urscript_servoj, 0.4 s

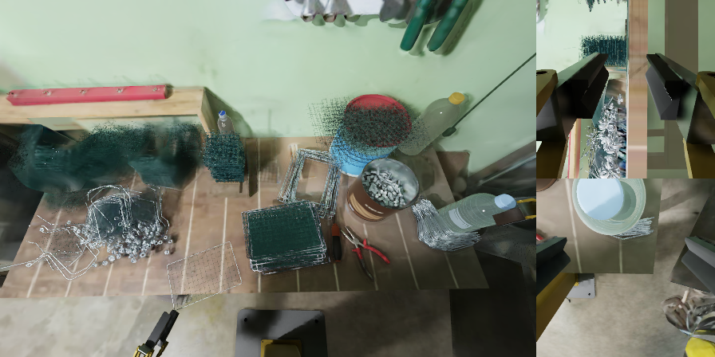R joints -47 41 86 -100 58 136 27, 425 -458 214, 0 1 -100, 4 -100 -1, 91. L joints 100 72 17 -34 86 105 -72, 219 308 3, 92 -40 -2, -2 0 -100, 33. Camera 309 41 663, 42 2 -91, 1 -100 -2
servoj([-0.8177, 0.7147, 1.4954, -1.7514, 1.0182, 2.3758, 0.4770]) # right
rq_move(0) # right
servoj([1.7383, 1.2481, 0.2969, -0.5943, 1.4976, 1.8325, -1.2560]) # left
rq_move(163) # left

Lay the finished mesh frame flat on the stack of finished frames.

servoj([1.6960, 1.2559, 0.2934, -0.5894, 1.4920, 1.8003, -1.2560]) # left
rq_move(169) # left
